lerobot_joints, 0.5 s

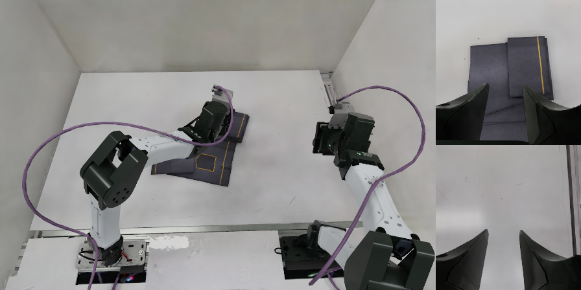R joints -13 61 39 -16 -9 -7, 309 -359 149, 79 -4 -62, -5 -100 1, 39. L joints -46 113 73 15 -21 -9, 430 -35 116, 85 -32 -43, -37 -93 -3, 40. Camera -107 2 856, 50 -3 -87, -3 -100 1
{"right_j1.pos": -13.3, "right_j2.pos": 60.8, "right_j3.pos": 39.1, "right_j4.pos": -16.0, "right_j5.pos": -8.8, "right_j6.pos": -6.7, "right_grip.pos": 45, "left_j1.pos": -45.8, "left_j2.pos": 113.5, "left_j3.pos": 72.8, "left_j4.pos": 14.7, "left_j5.pos": -21.2, "left_j6.pos": -8.9, "left_grip.pos": 46}

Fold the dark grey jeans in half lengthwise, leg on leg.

{"right_j1.pos": -13.1, "right_j2.pos": 60.1, "right_j3.pos": 39.3, "right_j4.pos": -15.4, "right_j5.pos": -11.7, "right_j6.pos": -7.7, "right_grip.pos": 45, "left_j1.pos": -49.8, "left_j2.pos": 125.8, "left_j3.pos": 83.6, "left_j4.pos": 19.5, "left_j5.pos": -26.3, "left_j6.pos": -10.7, "left_grip.pos": 45}
